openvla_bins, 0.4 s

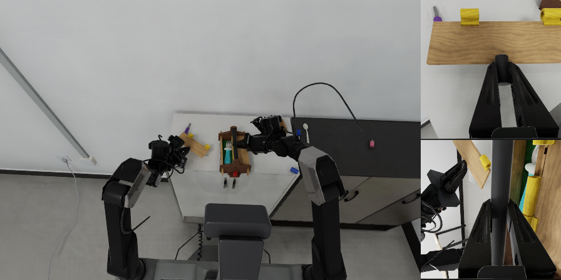R 105 21 963, -79 7 61, 57 44 69, 17. L -103 43 1012, 51 -32 79, 79 53 -30, 13. Camera 927, 0 -56 -83

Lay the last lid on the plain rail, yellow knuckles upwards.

128 128 128 128 128 128 0 146 121 117 134 156 177 0
